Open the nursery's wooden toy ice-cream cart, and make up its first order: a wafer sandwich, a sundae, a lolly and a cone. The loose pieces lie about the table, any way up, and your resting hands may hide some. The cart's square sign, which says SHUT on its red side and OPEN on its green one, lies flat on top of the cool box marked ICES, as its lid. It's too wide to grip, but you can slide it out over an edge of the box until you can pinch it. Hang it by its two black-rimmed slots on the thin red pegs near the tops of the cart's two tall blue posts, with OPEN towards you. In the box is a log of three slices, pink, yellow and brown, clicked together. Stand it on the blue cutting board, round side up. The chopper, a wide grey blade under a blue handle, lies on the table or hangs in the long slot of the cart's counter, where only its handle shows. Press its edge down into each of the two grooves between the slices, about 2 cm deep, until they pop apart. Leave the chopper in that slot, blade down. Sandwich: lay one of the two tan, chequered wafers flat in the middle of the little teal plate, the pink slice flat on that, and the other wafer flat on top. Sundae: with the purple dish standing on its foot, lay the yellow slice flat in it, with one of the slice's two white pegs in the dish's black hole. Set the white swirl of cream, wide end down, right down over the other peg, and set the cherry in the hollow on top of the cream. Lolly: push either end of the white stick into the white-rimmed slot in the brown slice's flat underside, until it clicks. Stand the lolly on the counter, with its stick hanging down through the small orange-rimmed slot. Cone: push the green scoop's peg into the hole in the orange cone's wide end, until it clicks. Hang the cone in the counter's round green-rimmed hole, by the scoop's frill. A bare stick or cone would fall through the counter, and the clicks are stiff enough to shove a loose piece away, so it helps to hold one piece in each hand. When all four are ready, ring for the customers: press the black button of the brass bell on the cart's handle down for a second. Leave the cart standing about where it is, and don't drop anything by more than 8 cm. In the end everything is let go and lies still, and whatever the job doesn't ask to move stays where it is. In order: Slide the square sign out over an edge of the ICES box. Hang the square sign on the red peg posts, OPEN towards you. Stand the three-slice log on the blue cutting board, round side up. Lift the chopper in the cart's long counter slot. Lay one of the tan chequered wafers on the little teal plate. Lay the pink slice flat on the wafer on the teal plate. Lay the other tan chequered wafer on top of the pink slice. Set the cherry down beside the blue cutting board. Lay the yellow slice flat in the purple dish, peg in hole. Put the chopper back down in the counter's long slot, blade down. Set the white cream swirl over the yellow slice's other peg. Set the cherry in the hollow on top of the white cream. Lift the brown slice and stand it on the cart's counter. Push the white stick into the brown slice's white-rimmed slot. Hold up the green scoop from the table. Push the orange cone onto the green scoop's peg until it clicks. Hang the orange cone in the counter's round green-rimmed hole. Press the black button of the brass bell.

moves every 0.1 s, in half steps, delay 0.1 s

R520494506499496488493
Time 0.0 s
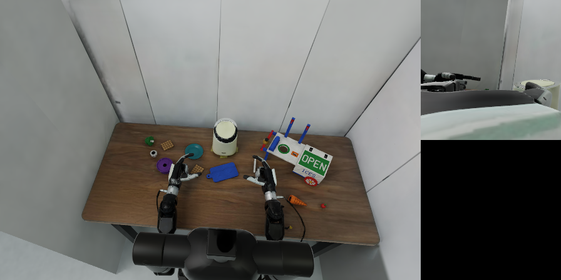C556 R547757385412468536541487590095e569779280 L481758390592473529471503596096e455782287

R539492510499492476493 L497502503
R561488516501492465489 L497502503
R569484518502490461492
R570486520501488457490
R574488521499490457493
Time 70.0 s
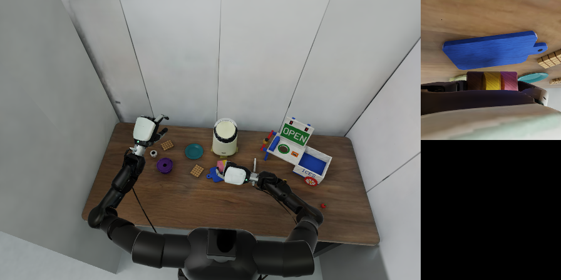C556 R522777396475566571403488477071e603752326 L454712413560552561517417554039e397741321

R496472499471516508490e515476513
R497474503471518508490e517468521
R498480502473516506490
R495476503473516508490
R495478503471518508490
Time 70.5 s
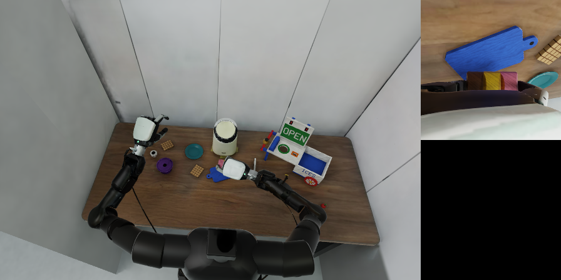C556 R523775396481583552402478500071e605749327 L454712413560552561517417554039e397741321

R495480503471518508490e505472523
R493480504471516510490e506468527
R489482504473516508490
R495488505471518506490
R491488504469518509490
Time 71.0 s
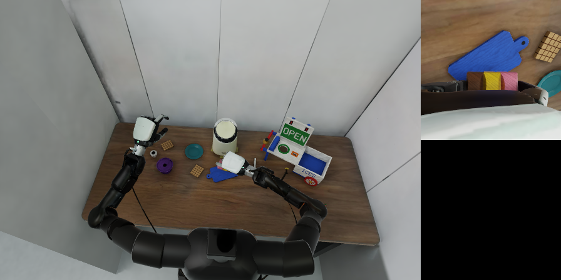C556 R523774395483594528406476523071e605746330 L454712413560552561517417554039e397741321

R489486506471518510490
R490486508471520510490e488490519
R493492508469520509490e488490519
R496496509471520506490
R493498508469520509490
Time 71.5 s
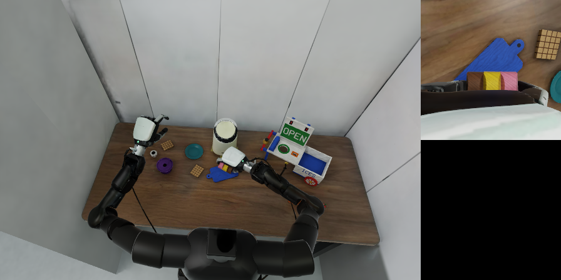C556 R522775395480598503412481544071e602745333 L454712413560552561517417554039e397741321

R494498509470520511490
R496500511469520509490
R496502509469520509490
R494502509469520509490
R494504509469522509490
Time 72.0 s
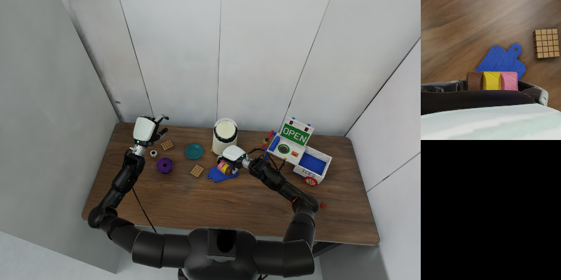C556 R522777394473594479422491562071e598746336 L454712413560552561517417554039e397741321

R494502509475518507490
R493500508479514507490
R495496507489508504490
R497492507e490506500
R497492505e494506499
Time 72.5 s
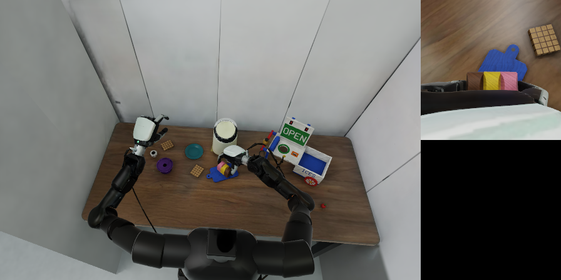C556 R521779395467588466429501571071e594746338 L454712413560552561517417554039e397741321

R495494503
R496496501
R496496501
R498498500
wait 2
R498506500504500501490
R496512501508500500490
R495518497508498498490
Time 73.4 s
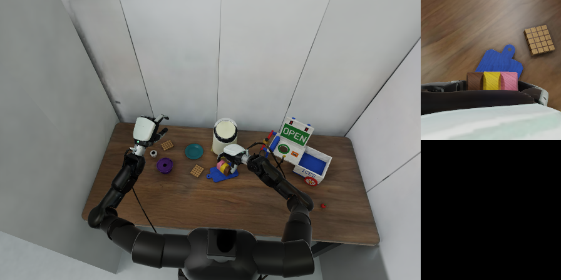C556 R521778396466589469430498572071e594747337 L454712413560552561517417554039e397741321

R496514491
R496512493
R497514497e491518488
R500516498504498499490e489520486
R499512496
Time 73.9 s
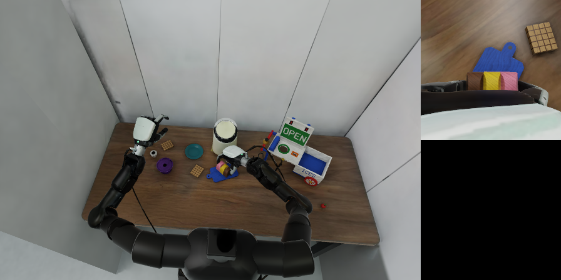C556 R520781396467590472429496570071e593749336 L454712413560552561517417554039e397741321

R501510496498500500524
R500504500500500500524
R500502500500500500518
R500502500500500500505
hold
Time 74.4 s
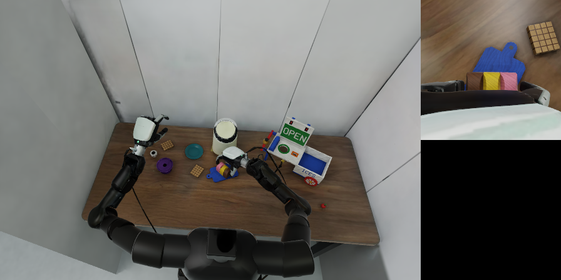C556 R520782395466590472429496570082e592751335 L454712413560552561517417554039e397741321

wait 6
R507470505
R517440511502500498500
R539440502509498492479
R563448499516498488479
R567468490514498487490
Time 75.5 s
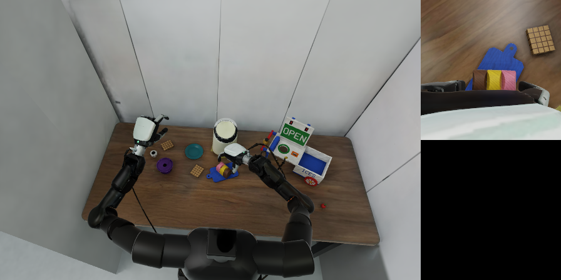C556 R524774396469592474428495569073e596747336 L454712413560552561517417554039e397741321

R573480487515496485493
R577482488517494484492e555488468
R581482487519494484500e558486463
R581482497519496484483
R581484505519496482483
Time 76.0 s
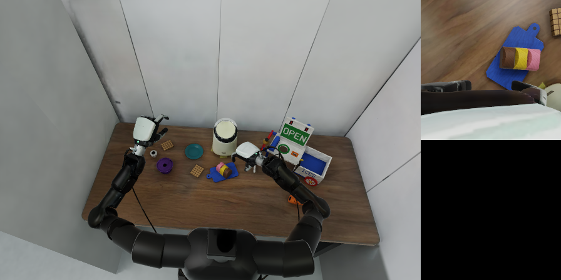C556 R540768394482598487424494565055e608743330 L454712413560552561517417554039e397741321

R580482512519496482494
R553488507512498489500
R552488513510498490500
R560486524514496487500
R568482531515494485500
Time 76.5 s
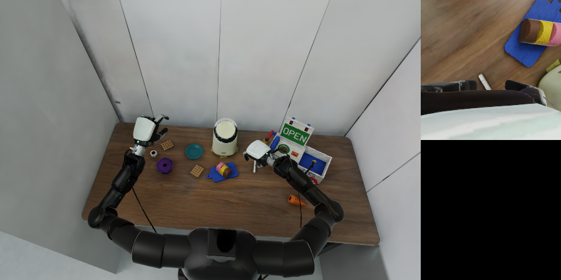C556 R554765397493600500421495561042e617737326 L454712413560552561517417554039e397741321

R556488525510500490500
R551486530510500490500
R557488537514496487500e523454503
R565486545514496487500e526444505
R551490530508500488500
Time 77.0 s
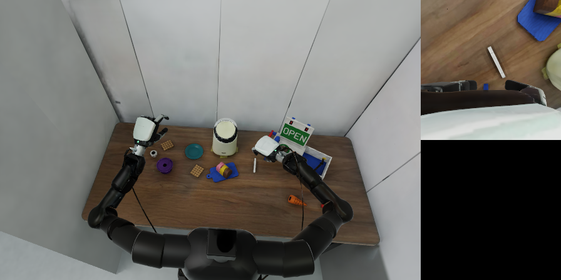C556 R567762404502599511418495557042e622731325 L454712413560552561517417554039e397741321

R547490531508500490500
R544490534510498490500
R545490537508498490500e511454512
R540492532507500492500e511450512
R531492522505500493500
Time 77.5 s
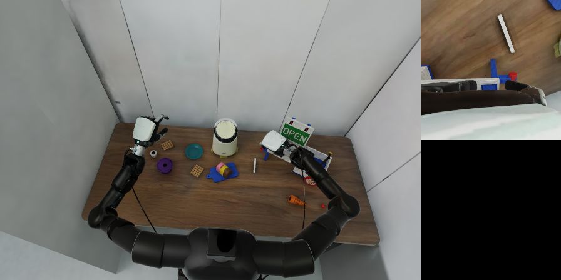C556 R577760412509598519416497554042e624723327 L454712413560552561517417554039e397741321

R527492519505502495500
R522494516505500497500
R519496514e504466507
R519498512501500496500e506460509
R521494514503502493500
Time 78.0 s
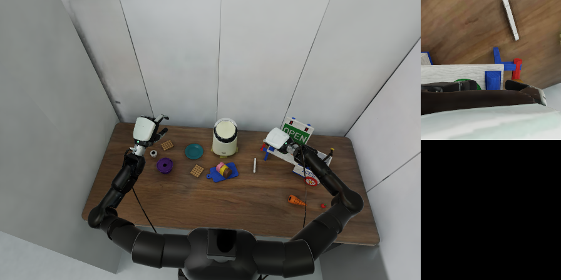C556 R581760416512597523415498553042e625717328 L454712413560552561517417554039e397741321

R519490514503502495500
R517492513503502497500
R514496509e501474506
R509500504e503476503
R509498502
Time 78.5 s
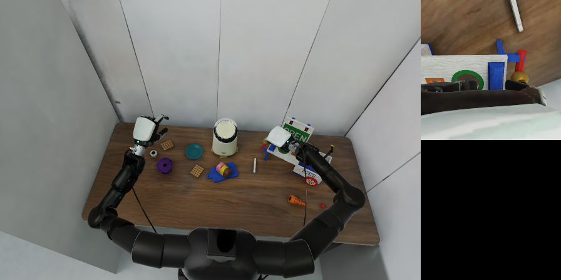C556 R584759418514596524415499553042e625713330 L454712413560552561517417554039e397741321

R507496503
R505496503
R504496501
R502498502
hold
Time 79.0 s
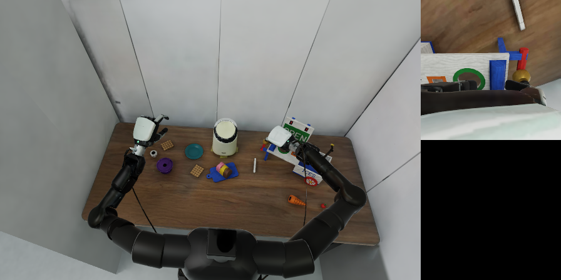C556 R585758418515596524416499554042e625711330 L454712413560552561517417554039e397741321

hold
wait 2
R493510506
R490520510500498500500
R492524512
R490524508
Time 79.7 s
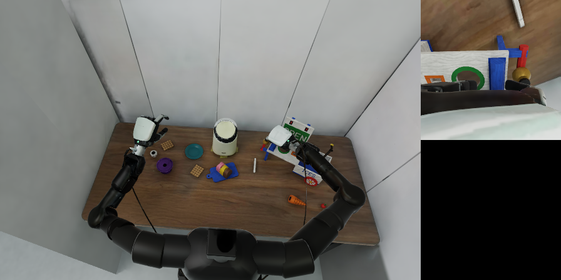C556 R585759420514596525416498554042e625712331 L454712413560552561517417554039e397741321

R491518504e492490512
R493516504e492486512
R497516505
R498512509
R493514508
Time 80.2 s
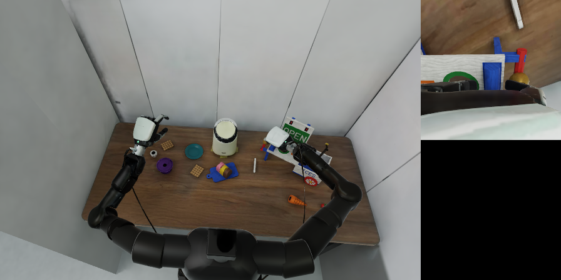C556 R583764421515596524416499554042e623711333 L454712413560552561517417554039e397741321

R495510503500498502460
R495506503500498502460
R498504500500500500486e497492505
R496504499500498500486e499492504
R498504498500498498486
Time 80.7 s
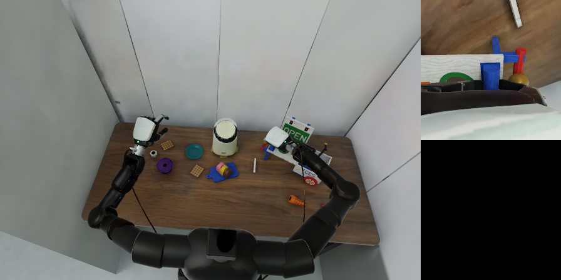C556 R583765422514596525416498554020e622712334 L454712413560552561517417554039e397741321

R498504498
R496502499
R496502499
R496502499
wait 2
R502488498
R503476497
R505464497
R502454500
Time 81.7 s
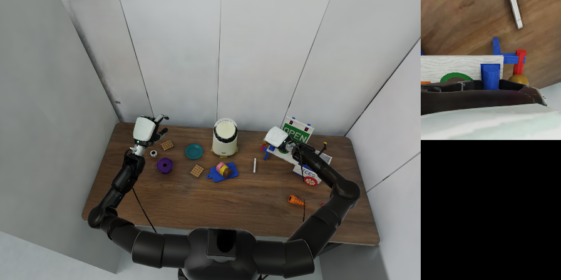C556 R583764422515596524415500553020e622710335 L454712413560552561517417554039e397741321

R504442501e508454498
R503436503e508450498
R501430504502502500490
R498430502
R471426488504506499490
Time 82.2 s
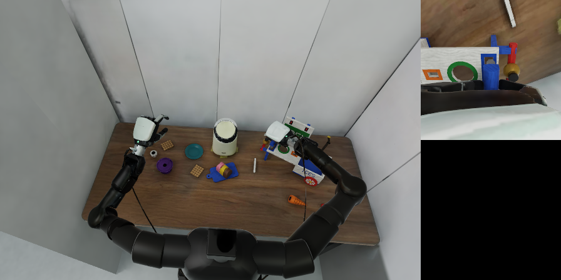C556 R582753421514596523416500554020e623702335 L454712413560552561517417554039e397741321

R444422477504508499490
R425430473506506501490
R425444475507504503490
R429458474503506503490
R451472482
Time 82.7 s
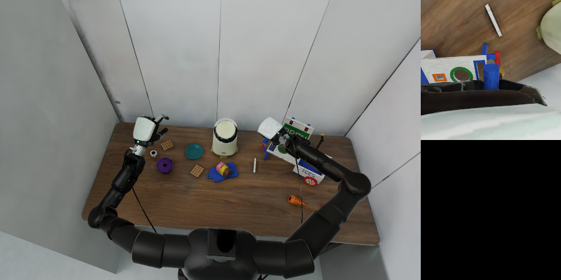C556 R569741416517596523420500559020e623696335 L454712413560552561517417554039e397741321

R447480483504504501490
R442488480504508501490
R429492472502506500490
R426508469502504500490
R431520472502506502490e462556531
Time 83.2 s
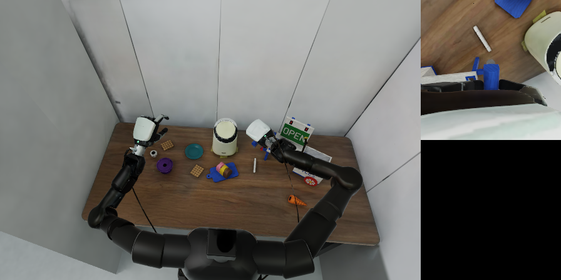C556 R555739411518596522423499564020e617697340 L454712413560552561517417554039e397741321

R434534469498506502490e457584530
R454528477495504505490
R461534480497504505490
R466532485500508502490
R464532483499508504490e462584504
